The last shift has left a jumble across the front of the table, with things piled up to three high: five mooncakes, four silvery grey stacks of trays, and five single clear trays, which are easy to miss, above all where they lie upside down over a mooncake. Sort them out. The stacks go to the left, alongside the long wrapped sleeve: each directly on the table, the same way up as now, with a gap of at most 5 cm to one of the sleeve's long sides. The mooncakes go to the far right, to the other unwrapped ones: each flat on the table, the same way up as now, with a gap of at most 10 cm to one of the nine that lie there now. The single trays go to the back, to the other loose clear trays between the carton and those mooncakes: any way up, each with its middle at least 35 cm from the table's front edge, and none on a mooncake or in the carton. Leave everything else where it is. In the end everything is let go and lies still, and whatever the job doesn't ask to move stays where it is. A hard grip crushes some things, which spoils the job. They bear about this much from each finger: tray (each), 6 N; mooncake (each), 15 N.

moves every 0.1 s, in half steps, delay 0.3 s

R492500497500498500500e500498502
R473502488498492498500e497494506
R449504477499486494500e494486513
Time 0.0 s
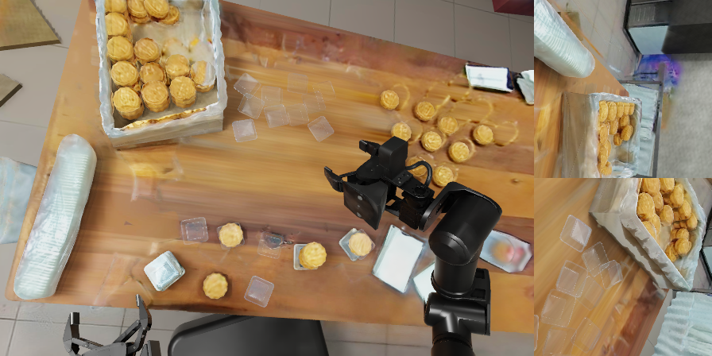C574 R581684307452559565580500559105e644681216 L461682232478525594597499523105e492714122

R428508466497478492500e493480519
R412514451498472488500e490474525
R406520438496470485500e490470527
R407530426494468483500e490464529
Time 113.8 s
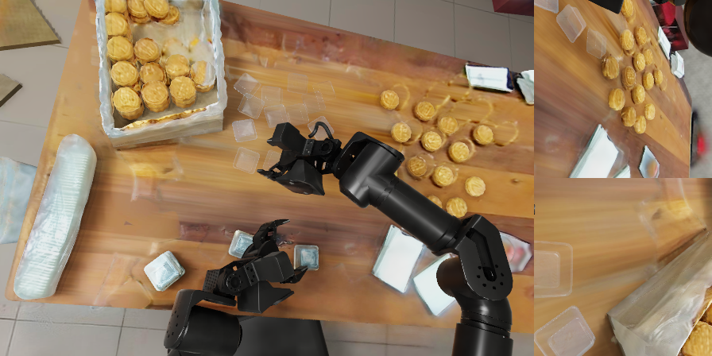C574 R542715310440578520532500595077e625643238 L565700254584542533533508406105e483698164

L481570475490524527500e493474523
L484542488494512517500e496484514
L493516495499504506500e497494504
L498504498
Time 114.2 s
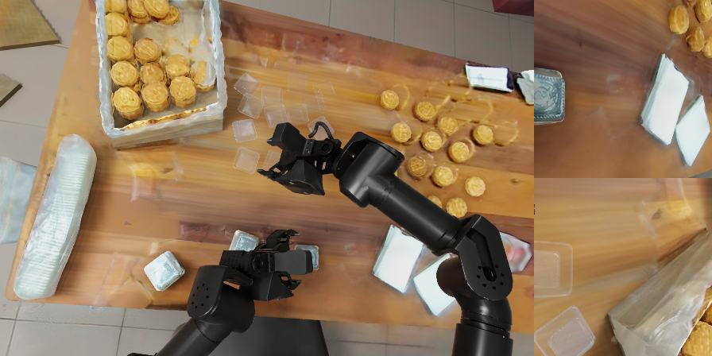C574 R542715310440578520532500595077e625643238 L568720245577564502502502400105e481691172

hold
hold
hold
L506510501500500500476
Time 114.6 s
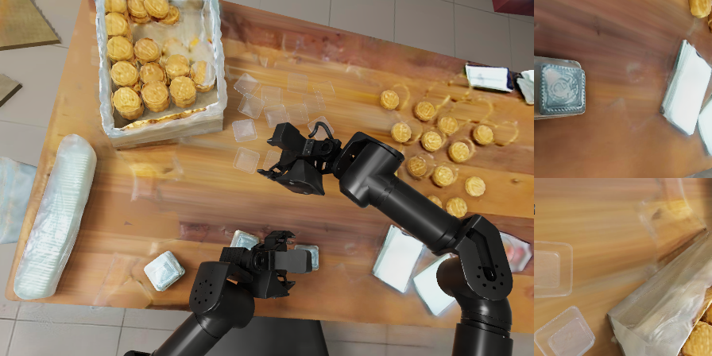C574 R542715310440578520532500595077e625643238 L567723244573568499498501400105e481689174

L510516501500500500476
L510516499498500502481
L508514501498500502494
L510512501e497488510
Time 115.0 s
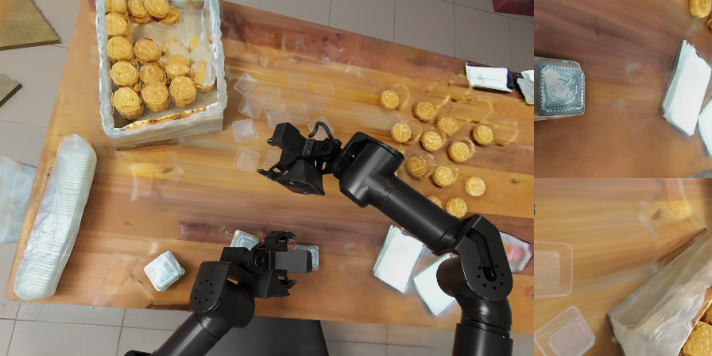C574 R542715310440578520532500595077e625643238 L567724244573568499498501400094e481689174

L510512503e493486509
L506512501
L504508501
hold
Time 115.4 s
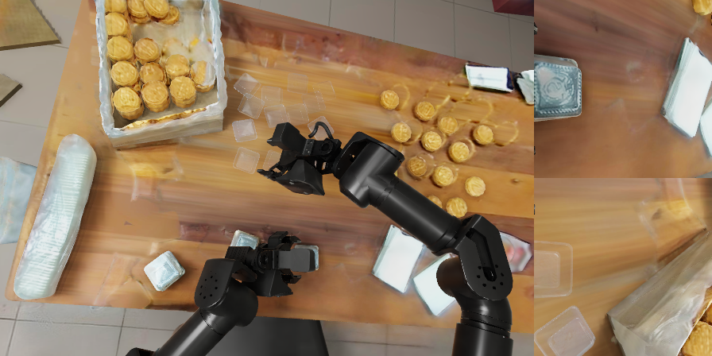C574 R542715310440578520532500595077e625643238 L570727244573568498498500400082e482689175

hold
hold
hold
hold
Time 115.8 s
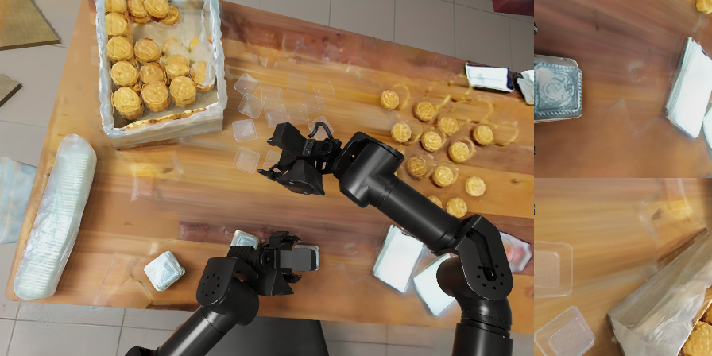C574 R542715310440578520532500595077e625643238 L570728244573568498498500400082e483688175

L516516500
L535530499500502500500
L539536493
L533534497
L524528499500500500495e513494510
L520524499500500500495e507490511
L508514501500502502495
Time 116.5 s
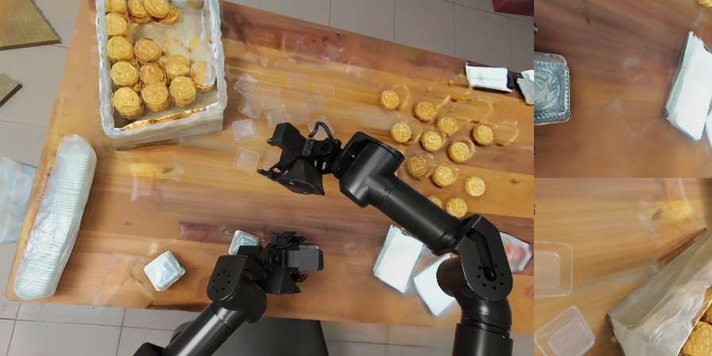C574 R542715310440578520532500595077e625643238 L577733244573568498497500400082e487689176

L502504498500502500495
L498498500500500500495
L498500500500500500495
L500498500500500500495
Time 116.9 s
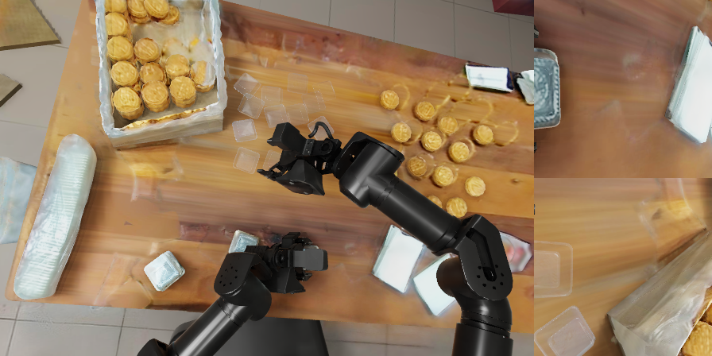C574 R542715310440578520532500595077e625643238 L580737244573568497496500400076e489688178

L500498500500500500495
L500500500500500500495
L500498500500500500495
L500498500500500500495
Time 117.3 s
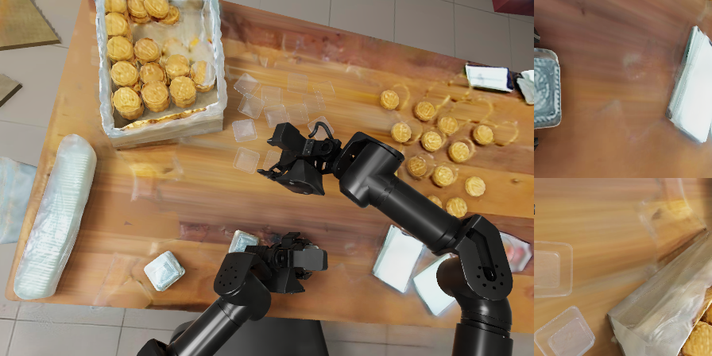C574 R542715310440578520532500595077e625643238 L580737244573568497496500400070e489688178

L500500500500500500495
L500500500500500500495
L500500500500500500495
L500500500500500500495
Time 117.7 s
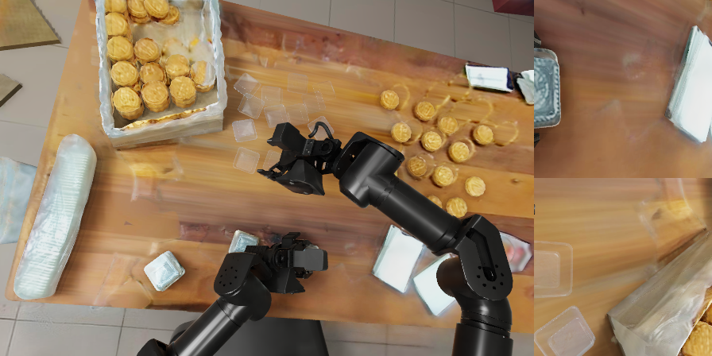C574 R542715310440578520532500595077e625643238 L580737244573568497496500400064e489688178

L500500500500500500495
L500500500500500500495
L500500500500500500495
L500480502500500500508
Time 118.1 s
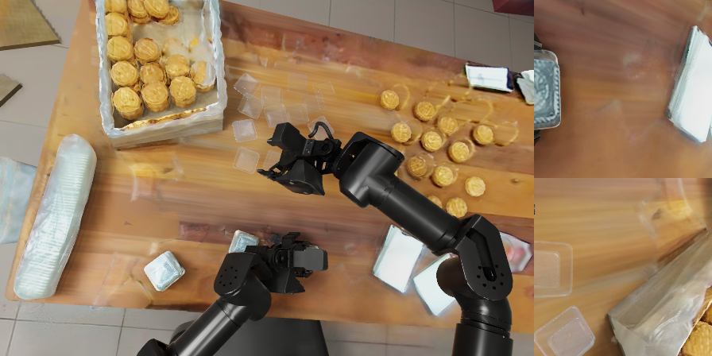C574 R542715310440578520532500595077e625643238 L580737244573568497496500400060e489688178

L500460502
L493438505
L485428508
L474426514e467462518
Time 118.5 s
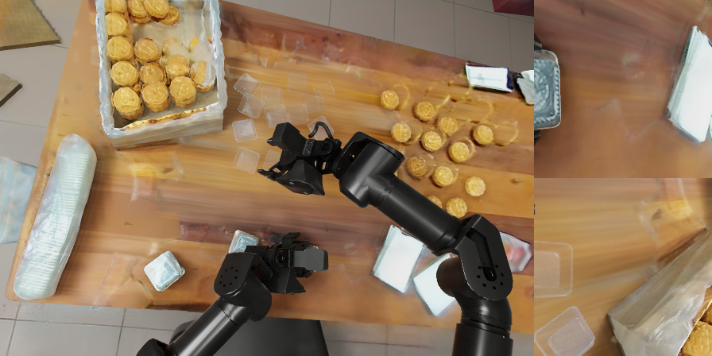C574 R542715310440578520532500595077e625643238 L580735244573568497497500400060e488687178

L467430516e465458519
L476462513
L495488503
hold
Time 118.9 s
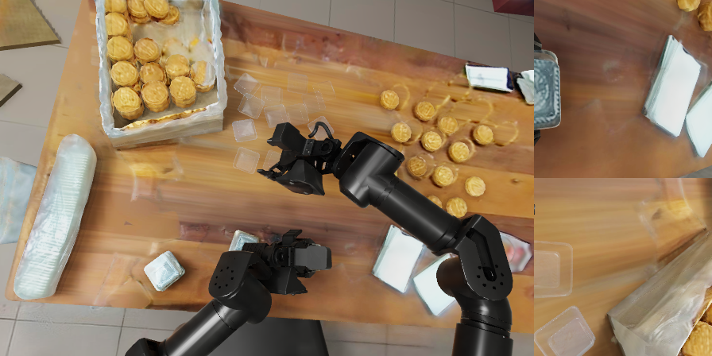C574 R542715310440578520532500595077e625643238 L576721245573568497496499400060e484683181

hold
L493504509500496500500e496500499
L466510540498482498500e488494498
L424520582496462497500e474486498
L376528620496442499500e460478496
